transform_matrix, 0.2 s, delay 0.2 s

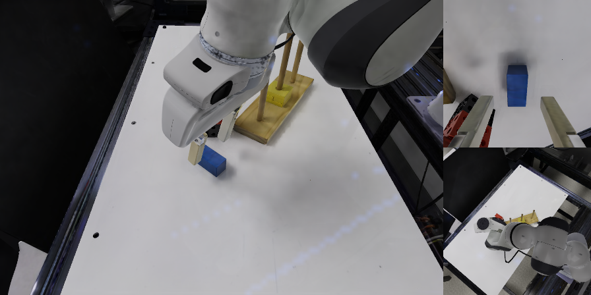R 573 125 57, 16 -14 -98, 66 75 0, 61. Camera 562 454 402, -2 -68 -73, -100 1 2
matrix: -0.738 0.656 0.159 0.573 0.642 0.754 -0.135 0.125 -0.209 0.002 -0.978 0.057; gripper: 0.061

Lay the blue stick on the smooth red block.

matrix: -0.735 0.656 0.173 0.577 0.644 0.755 -0.125 0.127 -0.212 0.020 -0.977 0.040; gripper: 0.062
